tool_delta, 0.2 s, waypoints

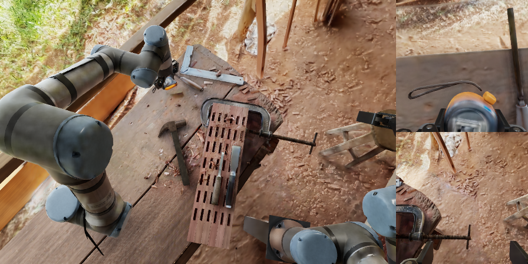R 480 599 214, 8 89 45, 98 1 -19, 87. L -137 945 508, 0 100 0, 69 0 72, 58. Camera 1013, 0 96 28, 100 0 0

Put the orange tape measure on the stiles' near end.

R500500500500500500501 L463481450500500508460
